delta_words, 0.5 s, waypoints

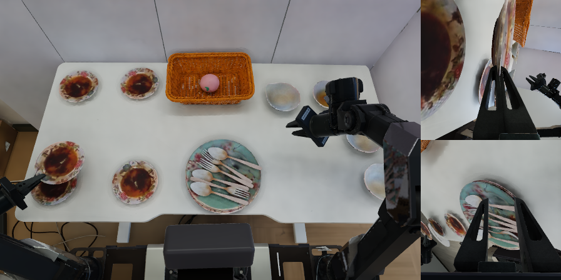R 234 702 365, -46 83 33, 68 56 -47, 27. L -478 768 243, 61 32 73, 20 -95 25, 2. Camera 856, 0 90 43, 100 0 0

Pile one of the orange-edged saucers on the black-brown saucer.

R right 0 tipaway 0 open 1 L left 44 down 24 near 41 tipnear 4 tipleft 4 close 2
